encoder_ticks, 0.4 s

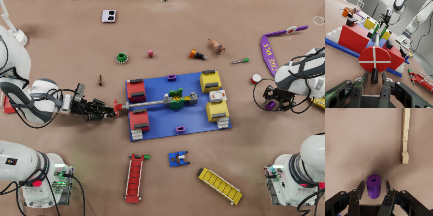R joints -15 2 18 -164 20 153 27, 294 -494 22, -20 15 -97, -66 -75 2, 52. L joints -11 25 3 -156 -94 109 148, 254 269 35, -8 -93 -35, -85 -12 52, 34. Camera -94 15 1027, 35 1 -94, 1 -100 -1
1874,2068,2250,188,2272,3785,2352,52,1919,2333,2087,274,982,3289,3727,34

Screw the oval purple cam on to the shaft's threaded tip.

1873,2073,2245,198,2270,3779,2351,52,1919,2334,2087,275,982,3289,3728,34
